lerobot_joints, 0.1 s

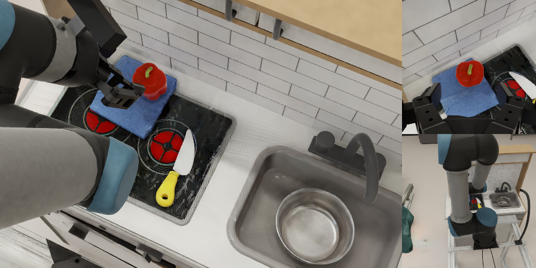R joints -175 -81 148 -182 -106 31, 406 99 175, 44 -25 -86, -50 -87 0, 69. Camera 82 -179 945, 34 16 -93, 43 -90 0
{"j1.pos": -175.1, "j2.pos": -81.4, "j3.pos": 147.9, "j4.pos": -182.1, "j5.pos": -106.4, "j6.pos": 30.9, "grip.pos": 81}

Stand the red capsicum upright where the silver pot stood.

{"j1.pos": -176.1, "j2.pos": -77.4, "j3.pos": 147.8, "j4.pos": -186.1, "j5.pos": -106.0, "j6.pos": 30.1, "grip.pos": 80}
